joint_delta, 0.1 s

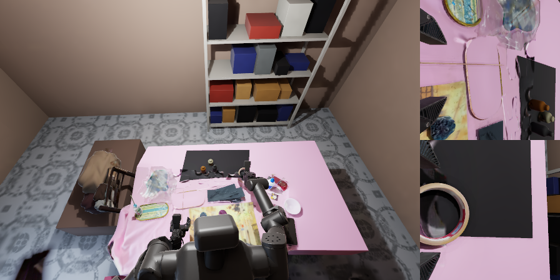R joints -37 -22 29 -58 -49 39 -20, 650 -280 36, 65 -4 -76, -7 -100 0, 108. L joints 38 46 -15 -145 54 30 52, 283 198 128, 71 0 -71, 0 -100 0, 76. Camera -64 6 1385, 62 -1 -78, -3 -100 -2

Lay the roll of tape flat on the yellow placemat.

R454538521626535445551501 L500500500500500500500501
